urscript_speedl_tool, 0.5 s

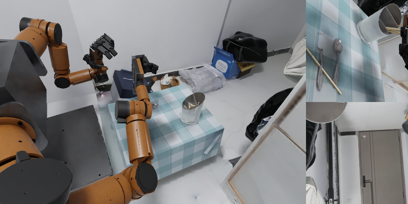R 13 539 786, 88 29 38, 9 68 -73, 25, tips -95 -81 142, -88 -104 145, -63 -119 143, -37 -90 43, -19 -109 35. L -245 488 812, 60 50 -62, 64 -77 1, 84, tips -95 67 155, -127 154 153, -103 174 151, -37 90 43, -19 109 35. Camera 794, 0 70 72, 100 0 0

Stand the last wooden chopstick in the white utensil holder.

speedl(in_tool([-0.071, 0.002, -0.076, -0.43, -0.52, 0.82]), a=5) # right
rq_move(213) # right
set_thumb([0.000, 0.000, 0.000]) # right
set_index([0.000, 0.000, 0.000]) # right
set_middle([0.000, 0.000, 0.000]) # right
set_ring([0.000, 0.000, 0.000]) # right
set_little([0.000, 0.000, 0.000]) # right
speedl(in_tool([0.000, 0.000, 0.000, 0.00, 0.00, 0.00]), a=5) # left
rq_move(113) # left
set_thumb([0.000, 0.000, 0.000]) # left
set_index([0.000, 0.000, 0.000]) # left
set_middle([0.000, 0.000, 0.000]) # left
set_ring([0.000, 0.000, 0.000]) # left
set_little([0.000, 0.000, 0.000]) # left
